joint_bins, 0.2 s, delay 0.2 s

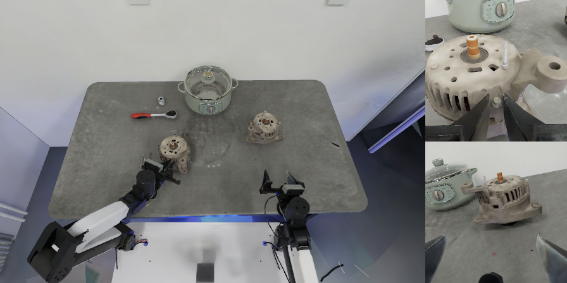R joints 5 0 6 -14 -3 14, 233 -275 155, 98 13 -17, 8 -97 -25, 88. L joints -34 61 15 24 -8 -2, 291 143 121, 84 -38 -38, -41 -91 0, 13. Camera -107 -16 979, 50 -1 -86, 0 -100 1

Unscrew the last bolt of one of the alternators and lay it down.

128 128 128 128 128 128 255 129 130 128 132 130 129 33
